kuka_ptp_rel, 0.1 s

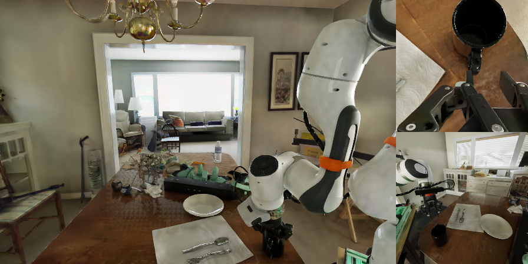R joints -50 -7 43 -170 -66 158 -42, 291 -82 125, 3 -44 -90, -99 -12 3, 39. Camera 127 535 605, 61 -77 -18, -79 -62 0

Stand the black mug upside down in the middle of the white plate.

PTP_REL {A1 0.16, A2 -0.01, A3 0.01, A4 0.00, A5 0.06, A6 -0.16, A7 0.15}
GRIP(39.4)
